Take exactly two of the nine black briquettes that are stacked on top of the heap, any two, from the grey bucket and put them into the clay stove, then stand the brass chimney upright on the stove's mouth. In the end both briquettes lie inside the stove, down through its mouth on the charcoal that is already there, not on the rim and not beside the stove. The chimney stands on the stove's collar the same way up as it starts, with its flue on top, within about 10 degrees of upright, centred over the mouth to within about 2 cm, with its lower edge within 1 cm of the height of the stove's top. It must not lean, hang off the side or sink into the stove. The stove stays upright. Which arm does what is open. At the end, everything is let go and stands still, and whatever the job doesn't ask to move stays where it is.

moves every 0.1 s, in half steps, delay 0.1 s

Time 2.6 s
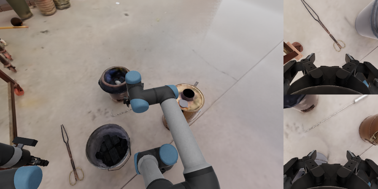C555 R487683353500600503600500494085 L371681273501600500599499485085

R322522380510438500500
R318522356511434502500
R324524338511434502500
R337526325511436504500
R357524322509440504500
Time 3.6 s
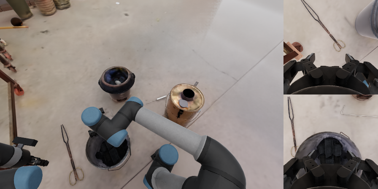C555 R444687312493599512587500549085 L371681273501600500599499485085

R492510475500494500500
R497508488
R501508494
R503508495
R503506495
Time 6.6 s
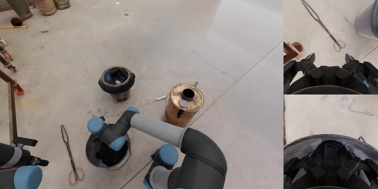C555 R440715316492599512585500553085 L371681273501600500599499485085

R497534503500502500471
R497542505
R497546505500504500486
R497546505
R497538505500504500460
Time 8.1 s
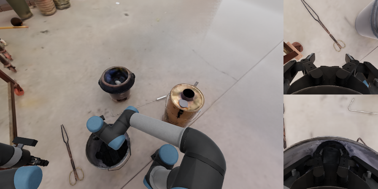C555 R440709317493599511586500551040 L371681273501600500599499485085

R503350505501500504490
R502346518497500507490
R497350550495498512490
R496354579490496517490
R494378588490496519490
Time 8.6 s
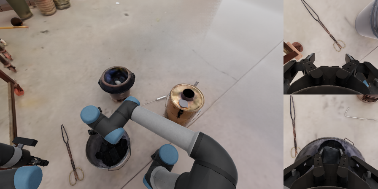C555 R441687320491599509586503551040 L371681273501600500599499485085

R493400586490496517490
R496432563495498514490
R497454540496498509490
R497474521
R498484511
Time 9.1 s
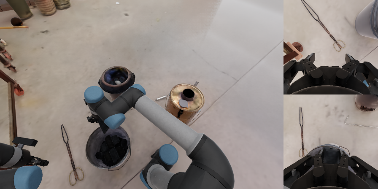C555 R440676330484599505584511552040 L371681273501600500599499485085

R497490505
R499492502
R499494502
R498496500
R500496500
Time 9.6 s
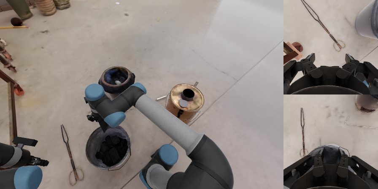C555 R440675331483598505584512553040 L371681273501600500599499485085

hold
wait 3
R495498512
R478492548496498501490
R457484605489496505490
R438478675482494510490
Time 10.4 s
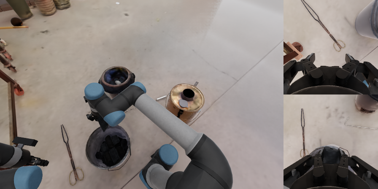C555 R438674334482598504584513553040 L371681273501600500599499485085

R429478747477492516490
R445482712481494515490
R454490759480494519490
R473502802479494525490
R484506748484496520490
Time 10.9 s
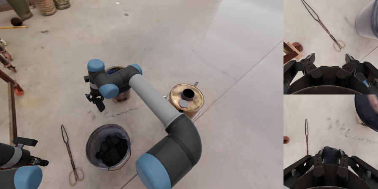C555 R429671367475597493581525554040 L371681273501600500599499485085

R506518786484496526490
R513518711488498519490
R532528741489498525490
R549536751492500527490
R543532701495500522490
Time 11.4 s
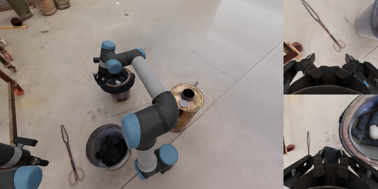C555 R430673402465593486576537553040 L371681273501600500599499485085

R551534691497500521490
R547530647498500517490
R534522603499500513490
R523516564498500509490
R513510536
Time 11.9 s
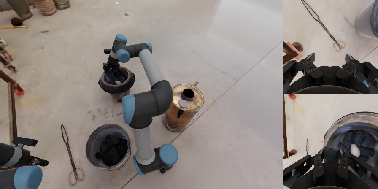C555 R436677428456588484572546552040 L371681273501600500599499485085

R507508519
R504506509
R501504506
R500504502
hold
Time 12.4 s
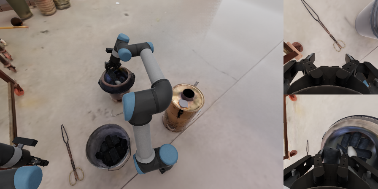C555 R438678431454587484571547552040 L371681273501600500599499485085

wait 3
R498512500
R498524500
R496536501
R494544501
R494548501
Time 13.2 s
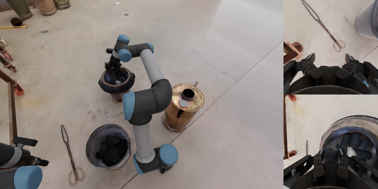C555 R437680432454587484571547552040 L371681273501600500599499485085

R492552502
R492548500
R492550500
R492550500
R492552500
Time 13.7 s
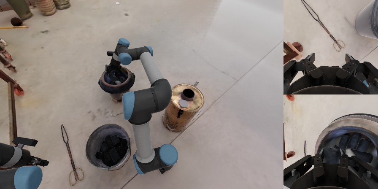C555 R437687433454587484571547552040 L371681273501600500599499485085

R490552500
R489552498
R489554498
R491550498
R491550498
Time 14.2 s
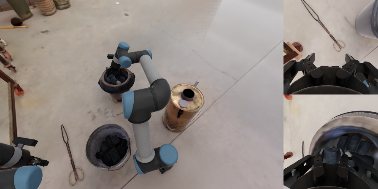C555 R436694433454587484571547552040 L371681273501600500599499485085

R491550498
R489552498
R489552498
R489554498
R489554498
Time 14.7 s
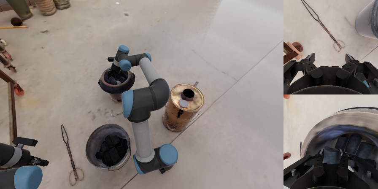C555 R435701434454587484571547552040 L371681273501600500599499485085

R491550498
R491540498
R493532497
R493522496500500498516
R495514495500500498516
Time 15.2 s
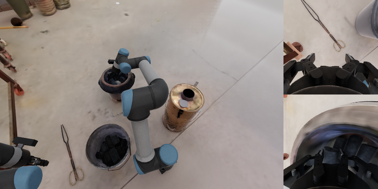C555 R434707435454587484571547552040 L371681273501600500599499485085

R495508495500500498516
R497506495500500500516
R501484494500500500513
R505462495
R511416495
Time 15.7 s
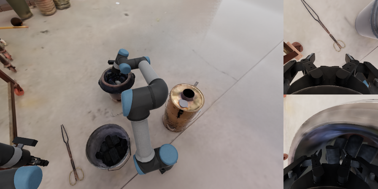C555 R434708434454587484572547552056 L371681273501600500599499485085

R518374496
R525340484503500493500
R530320472505500488500
R527356473505500488500
R525370449511502477500
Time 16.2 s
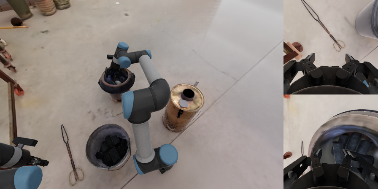C555 R437689432457589484573545552056 L371681273501600500599499485085

R523384425515502468500
R520400419516502465500
R516414420516502465500
R511436442513502476500
R507458461508500484500
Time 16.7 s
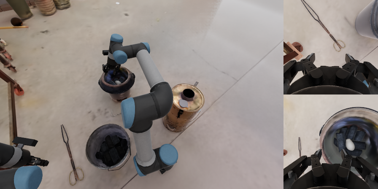C555 R440675422471595491579529554056 L371681273501600500599499485085

R505474476504500493500
R503484487
R502490491
R501492494
R501494496
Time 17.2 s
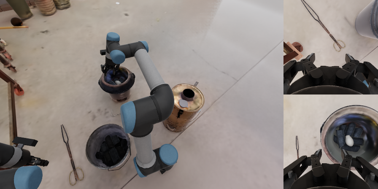C555 R440672419475596493580525554056 L371681273501600500599499485085

R501496498
hold
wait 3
R492502481499500496500
R470506427498500490500
R448512342497500480500
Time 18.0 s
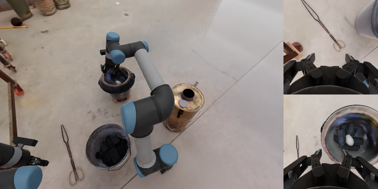C555 R440671418475597493580525554056 L371681273501600500599499485085

R432520247497502470500
R443518275498502474500
R453526213500502467500
R471520283502500475500
R490532223507500468500
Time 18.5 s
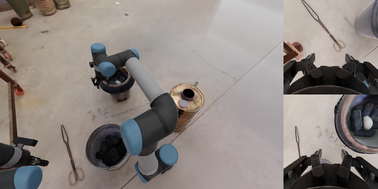C555 R431674383489599491583514553056 L371681273501600500599499485085

R499526287507500476500
R525538231511500469500
R526530295511500477500
R555542253516500474500
R582552236524500472500
